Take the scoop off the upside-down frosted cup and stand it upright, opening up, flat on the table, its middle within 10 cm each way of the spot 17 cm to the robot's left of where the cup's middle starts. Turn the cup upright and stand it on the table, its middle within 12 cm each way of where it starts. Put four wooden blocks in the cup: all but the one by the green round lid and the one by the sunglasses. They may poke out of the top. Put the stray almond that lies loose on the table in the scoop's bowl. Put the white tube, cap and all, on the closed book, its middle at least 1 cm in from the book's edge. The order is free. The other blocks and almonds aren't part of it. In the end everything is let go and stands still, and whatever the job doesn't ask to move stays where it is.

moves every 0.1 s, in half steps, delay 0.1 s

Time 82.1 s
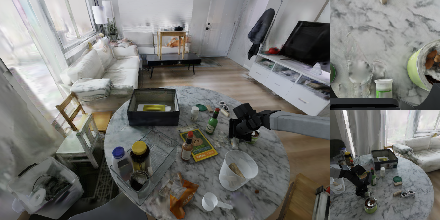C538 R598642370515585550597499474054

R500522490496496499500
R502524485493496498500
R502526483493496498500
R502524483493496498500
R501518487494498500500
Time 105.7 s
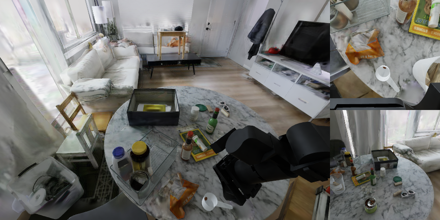C538 R549607290477594526580503560049

done
